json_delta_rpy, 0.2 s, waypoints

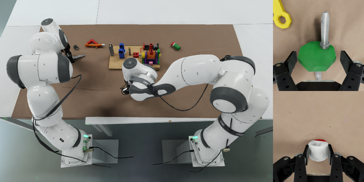R 281 43 32, 0 0 -100, 40 -91 0, 40. L 564 502 28, 1 -4 -100, 90 43 0, 83. Camera -179 1 1049, 42 2 -91, 0 -100 -2

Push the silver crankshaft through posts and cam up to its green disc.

{"right": {"position": {"x": -0.6, "y": -1.0, "z": -0.2}, "rotation": {"roll": -0.2, "pitch": 0.2, "yaw": 0.3}, "grip": 0.00}, "left": {"position": {"x": -1.2, "y": -1.0, "z": 2.5}, "rotation": {"roll": -0.5, "pitch": -0.4, "yaw": 0.3}, "grip": 0.93}}
